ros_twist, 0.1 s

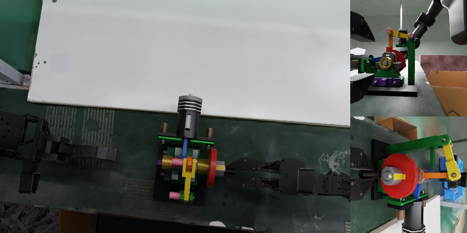R 240 -130 31, 2 86 -50, 100 -2 0, 15. L 251 155 77, -2 -100 0, 0 0 -100, 59. Camera 203 9 893, 18 2 -98, 9 -100 0

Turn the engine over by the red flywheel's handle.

right_twist: {linear: {x: -0.036, y: 0.000, z: 0.011}, angular: {x: 0.00, y: 0.00, z: 0.00}}
right_gripper: {position: 0.000}
left_twist: {linear: {x: 0.000, y: 0.000, z: 0.000}, angular: {x: 0.00, y: 0.00, z: 0.00}}
left_gripper: {position: 0.060}
